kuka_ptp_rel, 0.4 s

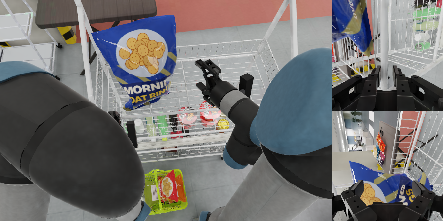R joints -205 -66 146 -232 -47 72, 536 -167 1071, 88 34 -34, -32 -10 -94, 85. L joints -223 -50 147 -224 -62 58, 491 139 886, 71 -1 -70, -70 2 -71, 21. Camera 152 1 1651, 42 -7 -91, -15 -99 1

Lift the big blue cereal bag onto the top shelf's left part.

L: PTP_REL {A1 -0.70, A2 0.18, A3 0.82, A4 -0.72, A5 0.42, A6 -0.64}
L: GRIP(20.7)
